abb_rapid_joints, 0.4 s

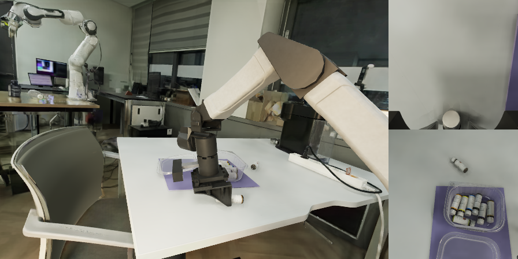R joints 27 139 98 -56 11 -52, 372 113 14, -4 -23 -97, 98 -18 1, 44. Camera -80 371 307, 94 -28 -20, -26 -96 12
MoveAbsJ [26.8,139.3,97.8,-56.4,11.0,-52.1], vmax, fine, tool0;
g_MoveTo 44.1;

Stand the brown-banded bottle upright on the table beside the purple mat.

MoveAbsJ [26.9,139.2,97.7,-56.2,10.9,-52.1], vmax, fine, tool0;
g_MoveTo 38.1;
